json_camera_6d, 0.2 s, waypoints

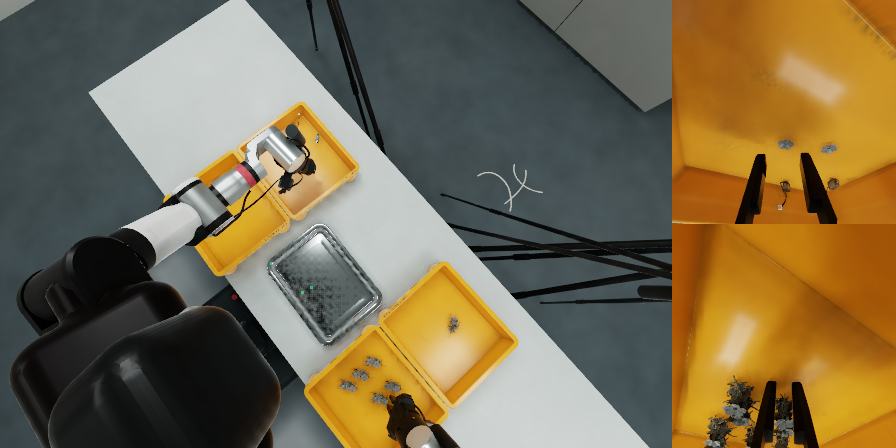R 179 570 910, 1 19 98, -33 93 -17, 16. L -121 -201 1035, 0 19 98, -94 -34 7, 32. Camera 1019, 0 -18 -98
{"right": {"position": [0.179, 0.570, 0.910], "rotation": [0.944, 0.324, -0.067, -0.331, 0.927, -0.174], "gripper": 0.016}, "left": {"position": [-0.121, -0.201, 1.035], "rotation": [-0.351, 0.920, -0.176, -0.936, -0.345, 0.068], "gripper": 0.032}}

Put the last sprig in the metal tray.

{"right": {"position": [0.180, 0.567, 0.889], "rotation": [0.945, 0.321, -0.058, -0.326, 0.930, -0.169], "gripper": 0.018}, "left": {"position": [-0.121, -0.202, 1.035], "rotation": [-0.352, 0.919, -0.177, -0.936, -0.346, 0.067], "gripper": 0.033}}
